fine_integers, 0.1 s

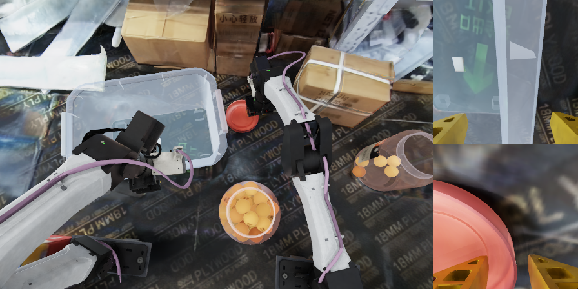R 507 -116 23, 1 -1 -100, 26 -97 1, 30. L 229 183 223, 9 -1 -100, -96 -25 -9, 66. Camera 142 0 844, 26 3 -96, 10 -100 0
50656,-11595,2346,31085,4044,163,3026,22922,18316,22298,-24391,18902,-1215,6601

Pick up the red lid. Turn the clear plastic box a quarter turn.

50648,-11933,2224,31117,3929,83,3018,22324,18595,20819,-24494,18829,-719,6632
